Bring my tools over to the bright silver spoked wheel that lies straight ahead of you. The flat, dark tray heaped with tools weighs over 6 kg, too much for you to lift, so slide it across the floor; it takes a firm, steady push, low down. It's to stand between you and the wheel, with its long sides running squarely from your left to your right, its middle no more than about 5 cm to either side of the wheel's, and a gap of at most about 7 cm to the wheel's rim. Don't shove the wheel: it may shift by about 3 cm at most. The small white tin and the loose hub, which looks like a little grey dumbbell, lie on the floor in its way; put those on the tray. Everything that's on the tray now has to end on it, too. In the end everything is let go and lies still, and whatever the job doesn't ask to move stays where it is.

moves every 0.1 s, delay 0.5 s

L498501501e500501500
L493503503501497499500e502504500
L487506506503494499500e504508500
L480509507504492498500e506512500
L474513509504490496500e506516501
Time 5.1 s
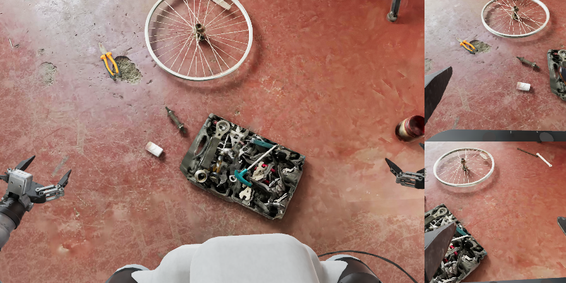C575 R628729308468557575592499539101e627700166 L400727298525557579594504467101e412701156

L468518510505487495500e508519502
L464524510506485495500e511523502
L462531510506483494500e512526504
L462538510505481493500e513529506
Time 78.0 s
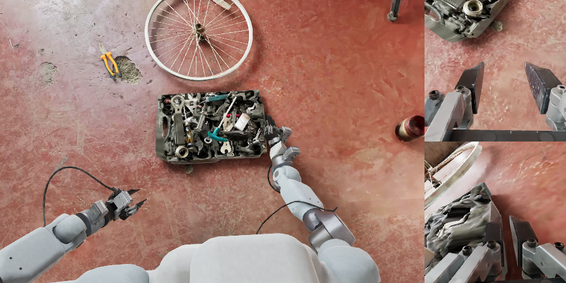C575 R560856374484532593587549499010e587762248 L443811284552575542562501422042e377677213

R429489494501489505500
R428490493501487505505
R424488492502485505500e491502500
R428489492502487505500
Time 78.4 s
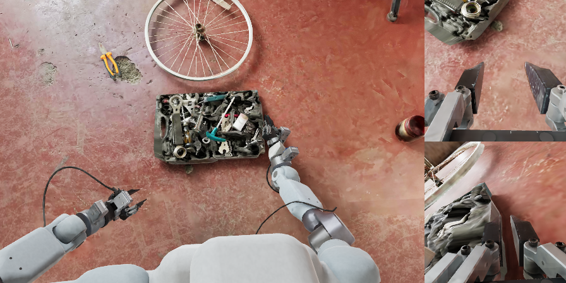C575 R559856374483531593587549499012e586762248 L443811284552575542562501422042e377677213

R430489492502488505505
R429488493502488505505e490502500
R432489494502489505500
R431489493501489505505
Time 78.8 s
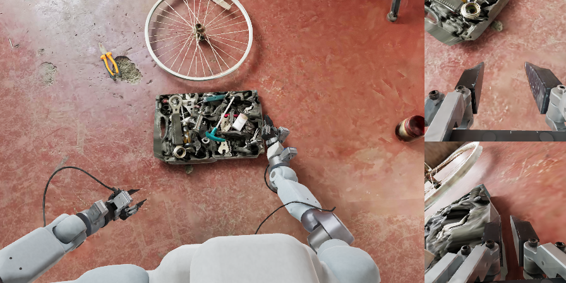C575 R558856374485531594587549498011e586762248 L443811284552575542562501422042e377677213

R427488493502487505500e490502500
R430488493502487505500
R426487492502486505505e489502500
R430488492502488505500
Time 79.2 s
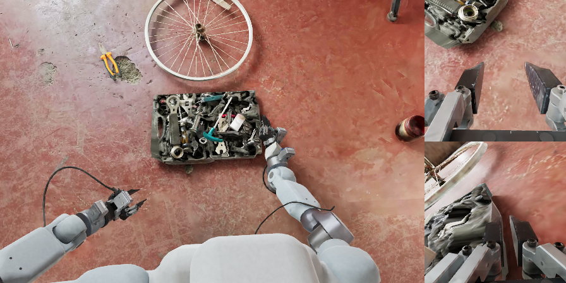C575 R556855373484531594587549499011e586762248 L443811284552575542562501422042e377677213

R430488493502488505505
R424487492502486505500e490502501
R428488492502487505500
R431488492502488505505
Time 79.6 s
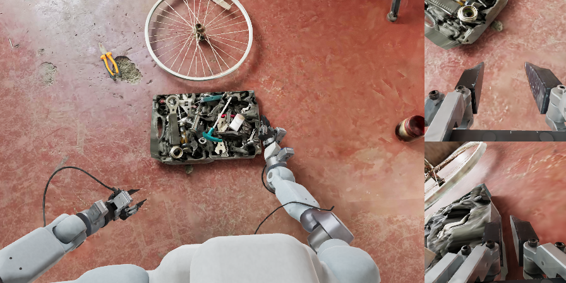C575 R555855373484531594587549498011e586762248 L443811284552575542562501422042e377677213

R427486492502486505500e491502499
R431486492502487505500
R432486492502487505500
R428485492503487505500e491502500
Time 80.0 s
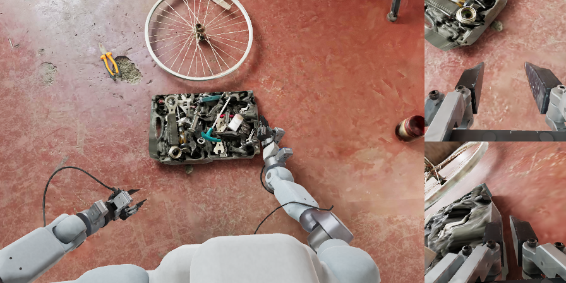C575 R554855373484532594587549498011e586762248 L443811284552575542562501422042e377677213

R434486493503488505500
R431485494503487505500e489502501
R437487494502489505500
R439487494502489505500
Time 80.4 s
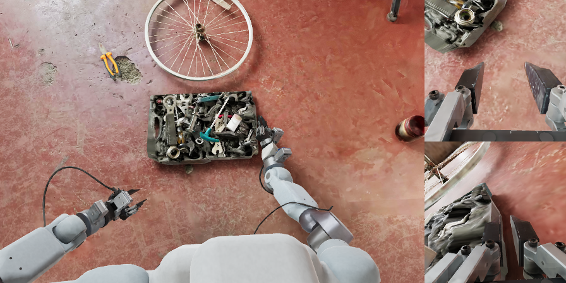C575 R552855373483532593587549499012e586762248 L443811284552575542562501422042e377677213

R440487494502489505500
R500500500500500500500
hold
R495499500
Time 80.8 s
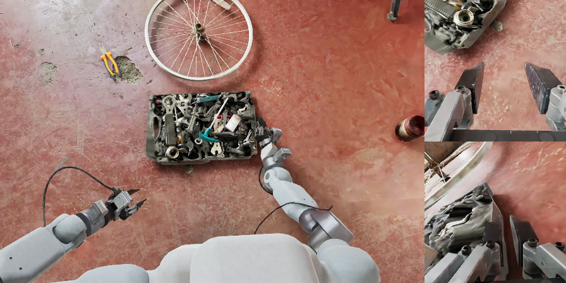C575 R551855372482532593587549500011e586762248 L443811284552575542562501422042e377677213

R494498500
R494498500
R494498500
R494498500
R494498500
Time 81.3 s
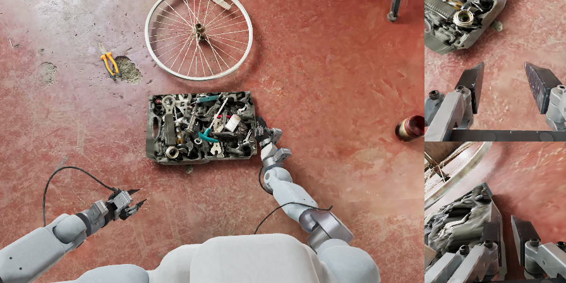C575 R551855372483532593587549500014e587762248 L443811284552575542562501422042e377677213

R494498500
R494498500
R494498500
R494498500
R503495498498499500500
R513491496497500500500
R521479488494500500500
R523472480490500500500
R519460473490500500540
R511454469489499501540
R508456467489499501540
R508458468491499501540
